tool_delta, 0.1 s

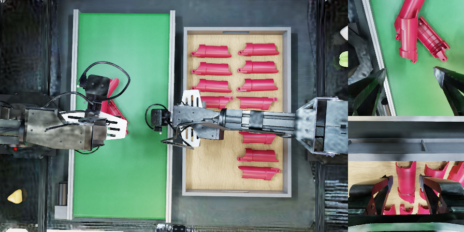R 57 842 15, 26 97 -1, 2 1 100, 44. L -223 723 6, -21 97 15, 97 22 -12, 64. Camera 885, -3 100 3, 100 3 0

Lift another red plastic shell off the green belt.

R491496454496505492515 L500500500500500500501
